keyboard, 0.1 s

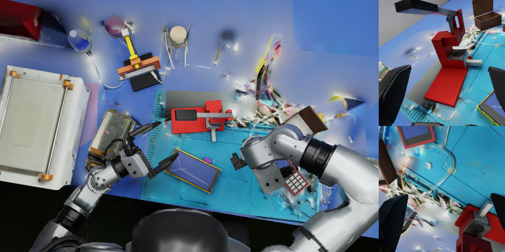R 156 767 51, 16 98 9, -90 18 -39, 81. L -50 768 72, 85 13 51, 45 32 -83, 80. Camera 873, 1 99 14, 100 -1 0

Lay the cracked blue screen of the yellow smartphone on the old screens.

R> a6 f2 s3 k1 q2 L> d2 f2 s3 k1 e2 j1
